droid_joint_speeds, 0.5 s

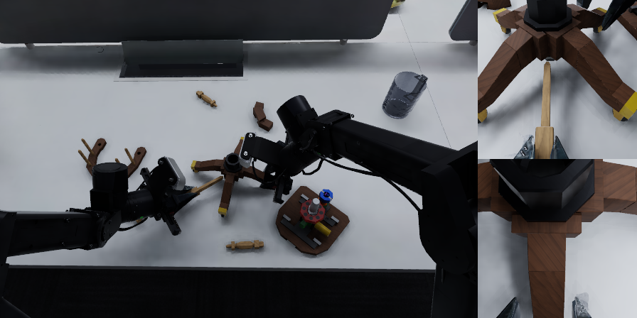R joints 28 115 83 -36 -20 -46, 381 -43 40, 10 46 -88, 97 -24 -1, 37. L joints -10 98 34 26 42 31, 348 126 41, 45 -75 -48, -86 -51 -1, 12. Camera 4 4 707, 54 2 -84, -1 -100 -3

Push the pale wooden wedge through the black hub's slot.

[0.00, 0.01, -0.01, 0.02, 0.00, 0.00, 0.59, 0.00, 0.00, 0.00, 0.00, 0.00, 0.00, 1.00]
